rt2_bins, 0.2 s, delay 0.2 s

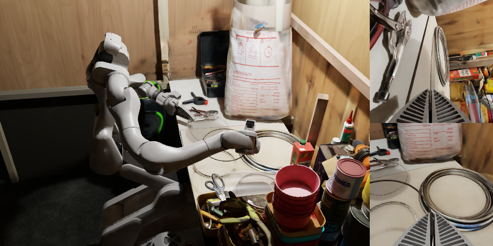R 408 -217 200, 29 72 -63, 93 -37 0, 4. L 228 246 54, 73 -63 -26, 9 -28 95, 2. Base. Camera -45 -1510 1237, 11 82 -56, 99 -13 0

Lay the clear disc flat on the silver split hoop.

0 128 128 128 128 128 128 255 128 129 128 128 128 128 255 128 128 128
